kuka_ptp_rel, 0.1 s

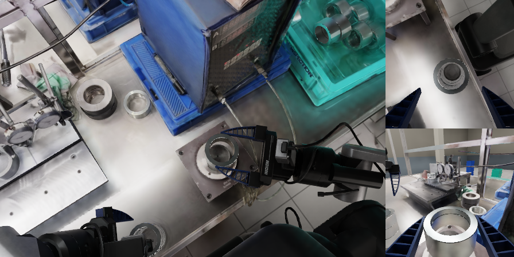R joints 40 -69 7 -136 -15 -27 -68, 278 -155 184, 69 72 -2, 72 -69 -1, 76. L joints -64 84 -46 -133 -67 -75 -40, 225 126 167, -17 -39 -91, -92 40 0, 93. Camera 182 -7 923, 23 -15 -96, -55 -83 0

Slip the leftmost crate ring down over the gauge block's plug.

R: PTP_REL {A1 -0.24, A2 0.11, A3 0.34, A4 0.26, A5 0.12, A6 -0.10, A7 -0.05}
R: GRIP(54.6)
L: GRIP(94.1)
